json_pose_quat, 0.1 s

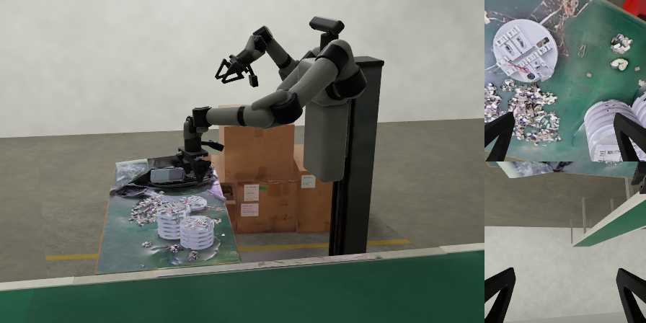R 280 -267 422, 80 -2 -60, 5 100 3, 89. L 457 -40 147, 0 1 -100, -19 98 1, 89. Camera 920 1698 850, -32 -88 -34, -94 35 0
{"right": {"position": [0.280, -0.267, 0.422], "rotation": [0.450, 0.029, 0.893, 0.002], "gripper": 0.089}, "left": {"position": [0.457, -0.040, 0.147], "rotation": [0.003, -0.097, 0.995, 0.006], "gripper": 0.089}}

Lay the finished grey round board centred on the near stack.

{"left": {"position": [0.458, -0.071, 0.127], "rotation": [0.004, -0.128, 0.992, 0.000]}}
